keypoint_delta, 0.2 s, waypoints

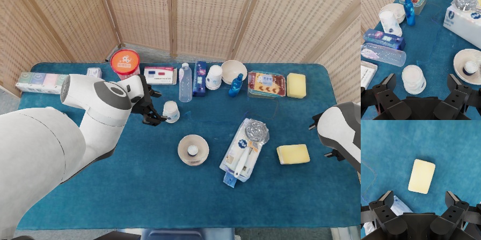R 455 662 184, 0 100 0, 32 -1 -95, 85. L -59 694 317, 64 74 20, 27 3 -96, 85. Camera 854, 1 93 36, 100 -1 0

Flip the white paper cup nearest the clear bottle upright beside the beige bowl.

R500499501499501503502501495 L494526518515487500509489508
